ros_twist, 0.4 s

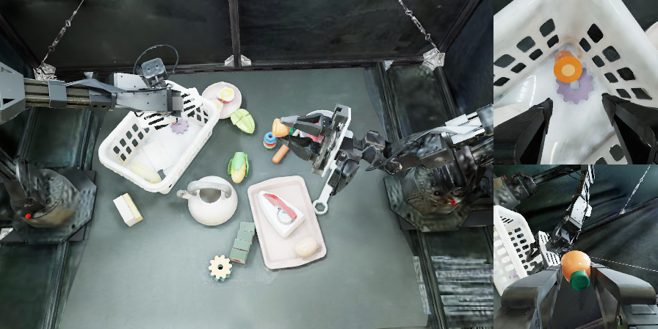R 47 -94 265, 26 96 12, 34 -21 92, 28. L 206 164 86, 47 12 -87, 37 -93 7, 44. Camera -317 -25 862, 44 0 -90, -3 -100 -2

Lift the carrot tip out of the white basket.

right_twist: {linear: {x: 0.000, y: 0.000, z: 0.000}, angular: {x: 0.00, y: 0.00, z: 0.00}}
right_gripper: {position: 0.007}
left_twist: {linear: {x: -0.001, y: 0.002, z: -0.001}, angular: {x: 0.00, y: 0.01, z: 0.00}}
left_gripper: {position: 0.045}
